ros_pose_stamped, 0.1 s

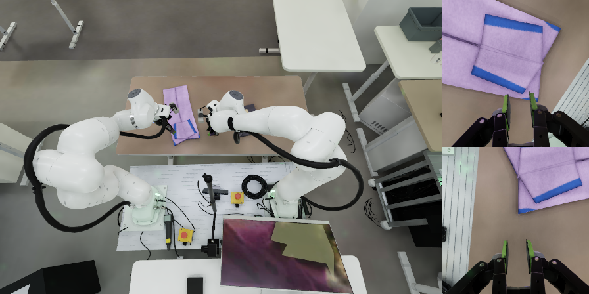R 337 27 79, -5 41 -91, 100 10 -1, 31. L 353 249 72, -6 -29 -95, -75 -62 23, 31. Camera -240 -25 1150, 41 -1 -91, -3 -100 0
right_pose: {position: {x: 0.3372, y: 0.0270, z: 0.0787}, orientation: {x: -0.658, y: -0.724, z: -0.136, w: 0.159}}
right_gripper: {position: 0.0308}
left_pose: {position: {x: 0.3529, y: 0.2489, z: 0.0718}, orientation: {x: 0.898, y: -0.413, z: 0.036, w: 0.147}}
left_gripper: {position: 0.0311}

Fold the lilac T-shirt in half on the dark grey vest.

right_pose: {position: {x: 0.3395, y: 0.0410, z: 0.0726}, orientation: {x: -0.653, y: -0.724, z: -0.147, w: 0.166}}
right_gripper: {position: 0.0311}
left_pose: {position: {x: 0.3411, y: 0.2494, z: 0.0705}, orientation: {x: 0.884, y: -0.443, z: 0.038, w: 0.145}}
left_gripper: {position: 0.0312}
